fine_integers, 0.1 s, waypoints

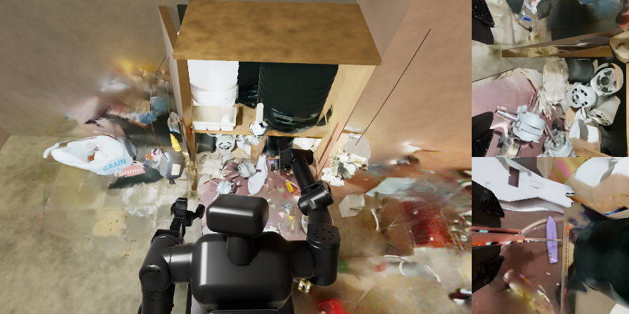R 613 -244 91, 37 -1 -93, -2 -100 0, 23. L 376 228 181, 80 -11 -58, -15 -99 -2, 82. Camera -154 16 1389, 55 -1 -83, -3 -100 0
61260,-24443,9075,30797,-324,5870,2259,37605,22840,18132,27396,-2214,14066,8240

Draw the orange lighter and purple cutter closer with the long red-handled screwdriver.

61703,-24680,8723,30809,47,5829,0,37605,22840,18132,27396,-2214,14066,8240
